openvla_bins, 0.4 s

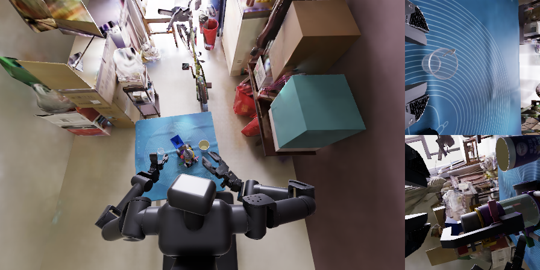R 25 130 1061, -65 -61 45, -76 48 -44, 39. L -326 157 1323, -4 -42 91, 100 -6 2, 55. Camera 1341, -1 -35 -94

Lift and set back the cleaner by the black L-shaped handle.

98 147 117 174 142 136 124 128 128 128 128 128 128 173
